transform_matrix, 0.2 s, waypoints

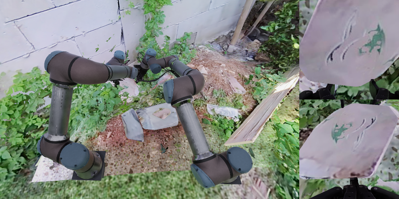R 702 162 14, -19 41 -89, 93 38 -2, 0. L 642 336 42, -13 28 -95, -95 -32 3, 65. Camera -194 9 1123, 54 3 -84, 3 -100 -2
right matrix: -0.328 0.925 -0.189 0.702 0.830 0.378 0.410 0.162 0.451 -0.023 -0.892 0.014; gripper: 0.000
left matrix: 0.291 -0.948 -0.127 0.642 -0.907 -0.315 0.279 0.336 -0.305 0.034 -0.952 0.042; gripper: 0.065

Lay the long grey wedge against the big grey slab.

right matrix: -0.414 0.870 -0.269 0.675 0.803 0.488 0.343 0.106 0.429 -0.074 -0.900 0.035
left matrix: 0.382 -0.906 -0.180 0.603 -0.888 -0.414 0.198 0.260 -0.255 0.084 -0.963 0.056
